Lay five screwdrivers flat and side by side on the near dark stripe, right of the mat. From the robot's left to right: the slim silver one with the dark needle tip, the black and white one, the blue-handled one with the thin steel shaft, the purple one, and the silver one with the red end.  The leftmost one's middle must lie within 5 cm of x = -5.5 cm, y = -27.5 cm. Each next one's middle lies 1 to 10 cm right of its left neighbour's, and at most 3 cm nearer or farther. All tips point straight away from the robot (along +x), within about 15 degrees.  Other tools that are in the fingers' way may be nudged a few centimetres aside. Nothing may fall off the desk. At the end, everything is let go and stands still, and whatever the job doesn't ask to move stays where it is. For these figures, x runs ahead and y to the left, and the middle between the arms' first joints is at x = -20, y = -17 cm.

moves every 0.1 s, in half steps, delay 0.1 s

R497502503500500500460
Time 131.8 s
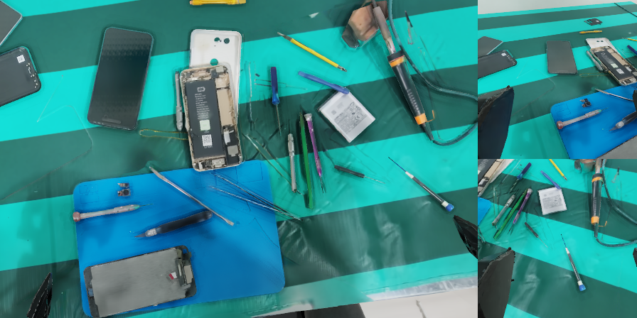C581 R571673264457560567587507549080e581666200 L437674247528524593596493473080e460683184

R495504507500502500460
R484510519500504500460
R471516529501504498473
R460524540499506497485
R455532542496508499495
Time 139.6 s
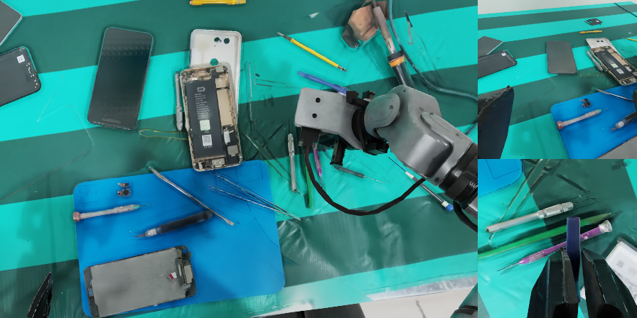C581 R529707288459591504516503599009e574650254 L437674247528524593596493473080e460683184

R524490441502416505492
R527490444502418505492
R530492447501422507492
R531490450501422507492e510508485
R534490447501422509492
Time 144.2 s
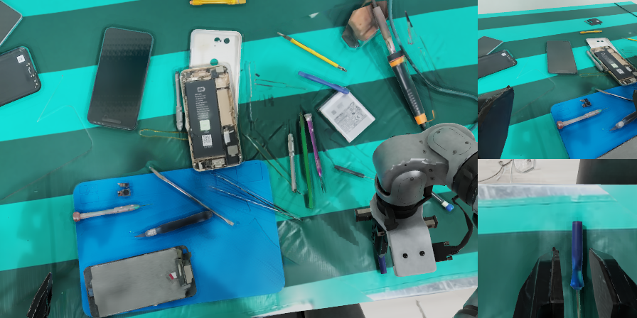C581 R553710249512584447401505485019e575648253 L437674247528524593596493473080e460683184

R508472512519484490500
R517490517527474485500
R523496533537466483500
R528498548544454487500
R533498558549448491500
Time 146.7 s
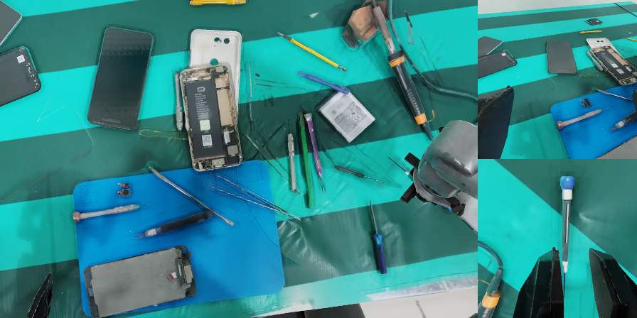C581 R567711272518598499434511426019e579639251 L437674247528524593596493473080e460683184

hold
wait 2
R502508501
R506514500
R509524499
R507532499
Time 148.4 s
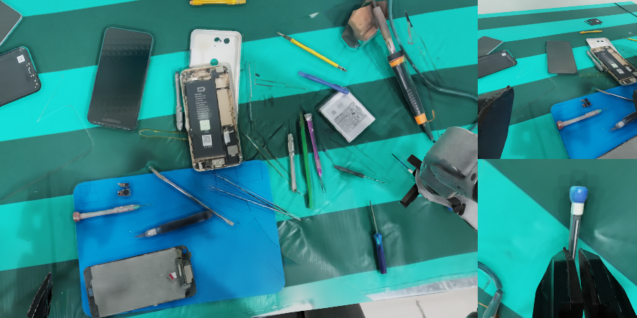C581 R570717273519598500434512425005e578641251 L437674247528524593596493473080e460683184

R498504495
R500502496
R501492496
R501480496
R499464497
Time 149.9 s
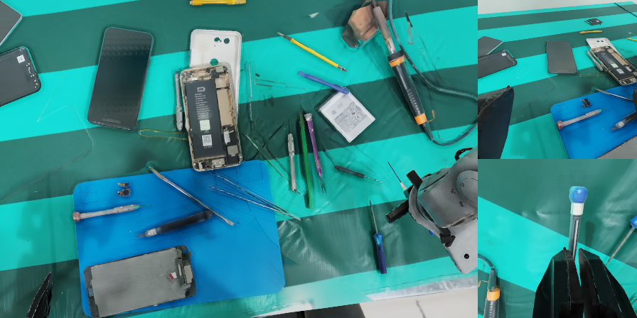C581 R560706264509600503415509448005e583634245 L437674247528524593596493473080e460683184

R414518429480562507496
R428520439477554504496
R445522450478544502496
R467516470484526502496
R480512481490514503496
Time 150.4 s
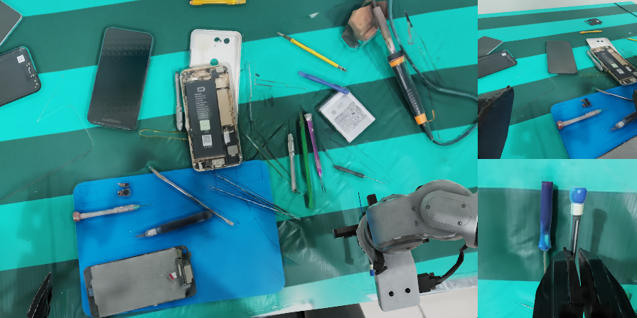C581 R545711252504599489401502483005e581640248 L437674247528524593596493473080e460683184

R493504491495506502496
R493502495
R495498496
R495498496
R495498496
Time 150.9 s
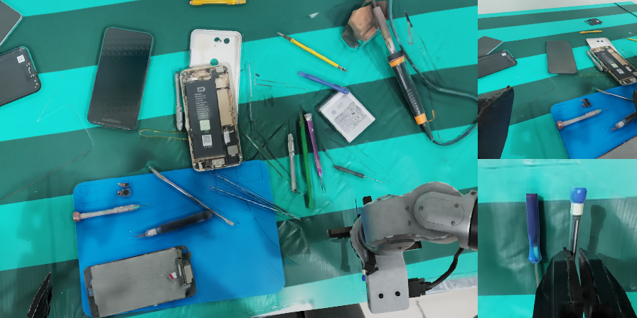C581 R544712250503599486401501488005e580642249 L437674247528524593596493473080e460683184

R495498496
R495498496
R497498497
hold
hold
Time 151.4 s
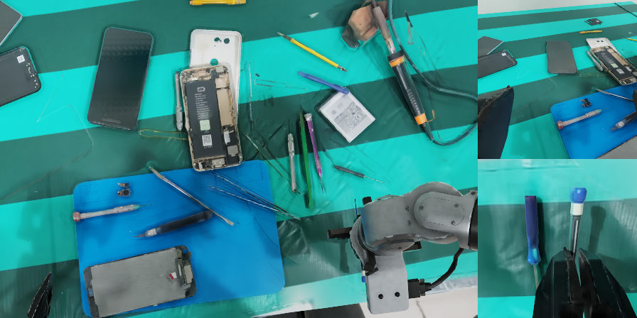C581 R543712250503599485401501488005e580642249 L437674247528524593596493473080e460683184

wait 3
R499506502
R499514502
R501524503
R505530504
R507528505
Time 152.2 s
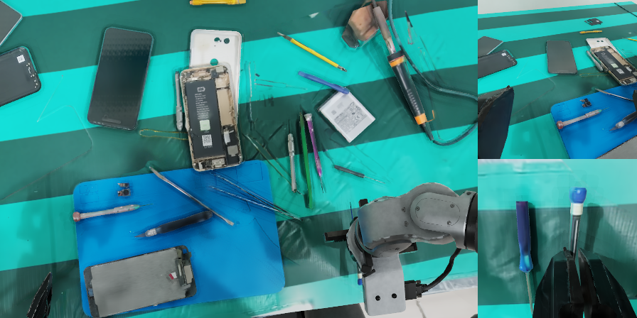C581 R542714249501599484401499487005e580643249 L437674247528524593596493473080e460683184

R507524505
R507518505
R507514505
R507508505503500497514
R506506502503500497513
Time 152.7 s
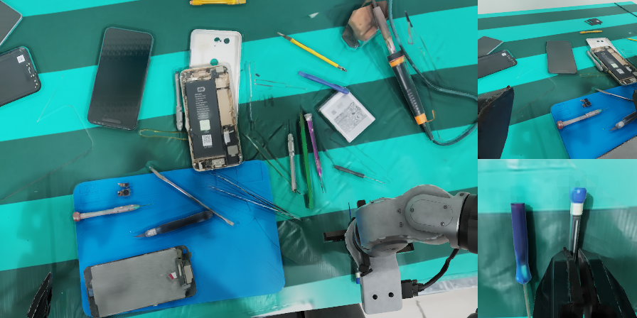C581 R542717249501599484401499488006e579645250 L437674247528524593596493473080e460683184

R504504501503500497509
R504504501
R504504500
R504502500
R502490501
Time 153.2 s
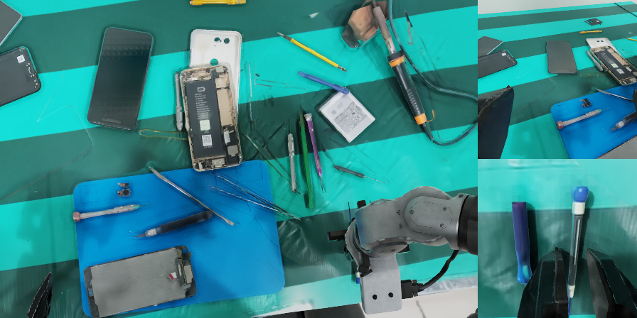C581 R543718250502599486401500488016e579645250 L437674247528524593596493473080e460683184

R500478500
R499460502
R496450500
R492448503
R489450506
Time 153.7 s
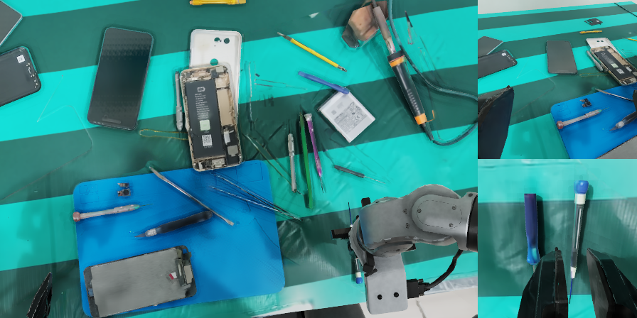C581 R543712251503599487401502487016e580642249 L437674247528524593596493473080e460683184

R480462522499502502500
R473472535501504503500
R458486561506506502500
R448492581507508503500
R436498600512510503500e443530546
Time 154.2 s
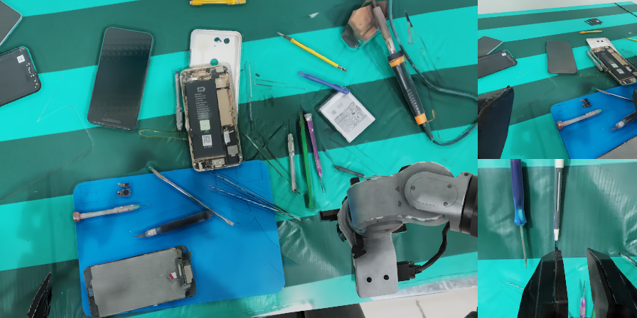C581 R537706258502599489401501487016e576640253 L437674247528524593596493473080e460683184

R436502610512512503500e435532545
R440506607514512503500
R448510602513512501500
R461512581513510501500
R474512565510508502500
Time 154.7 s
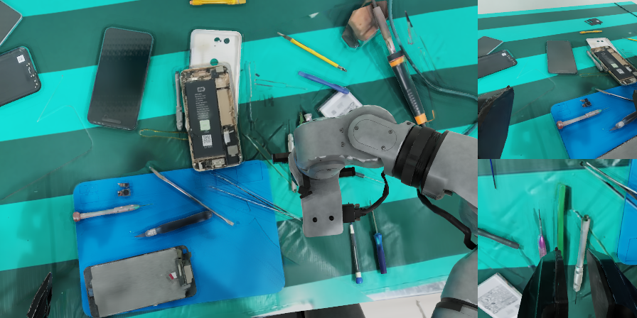C581 R523709277501600495400501491016e562646262 L437674247528524593596493473080e460683184

R491508544508506501500
R493504529506504500500
R494498519
R494494515
R496492511
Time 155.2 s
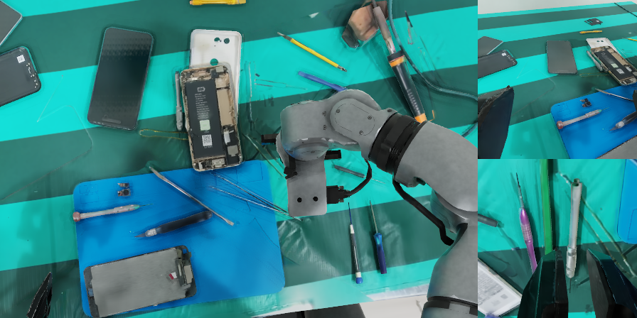C581 R521712282502600498400502494016e557648264 L437674247528524593596493473080e460683184

R496490511
R496490511
R496490511
R496492509
R498494506
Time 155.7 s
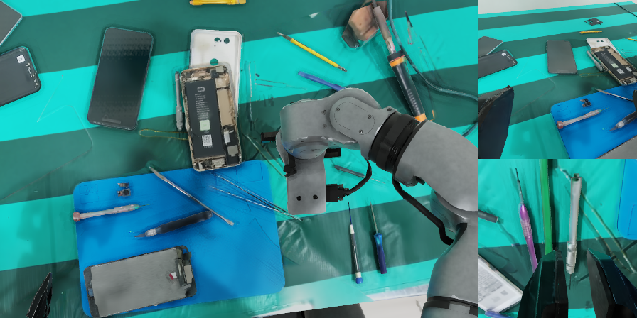C581 R521712283502600499400502494016e556648264 L437674247528524593596493473080e460683184

R499496504
hold
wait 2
R497508503
R494516504
R496528505
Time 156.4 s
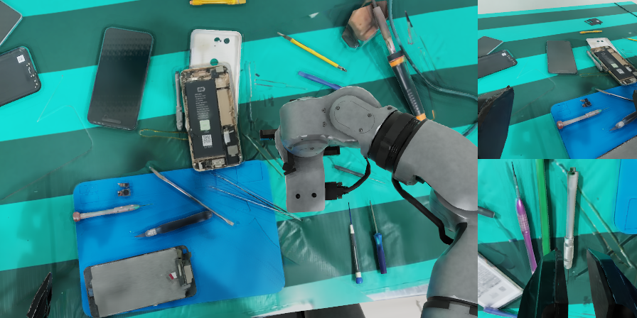C581 R520711284501600500400501494016e556648264 L437674247528524593596493473080e460683184

R498536499498502499500
R503538497
R503532497
R503524497
R504518495
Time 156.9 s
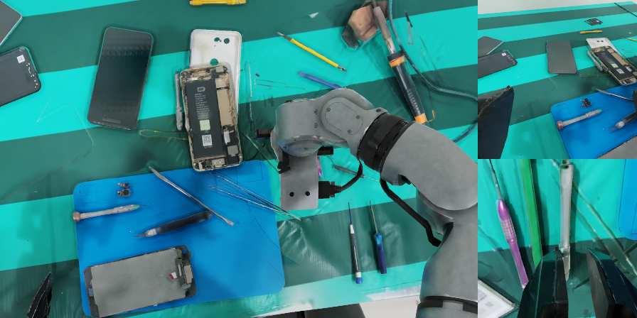C581 R519717285500600500400500496016e553651264 L437674247528524593596493473080e460683184

R503514493
R503510493
R503508493498498499483
R503508493498498499483
R502506494498498499493
